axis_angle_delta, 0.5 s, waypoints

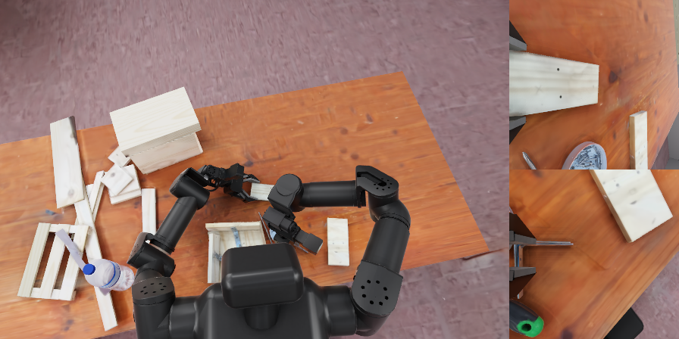R 218 -124 44, -18 -24 -95, -79 62 0, 24. L 440 -9 18, -15 -81 -57, -98 19 -1, 64. Camera -10 0 1226, 41 -1 -91, -7 -100 -2

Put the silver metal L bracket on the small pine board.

right position: -0.5 0.0 -0.9; gripper: 0.7
left rotation: -0.96 0.06 0.27 0.1; gripper: 2.4
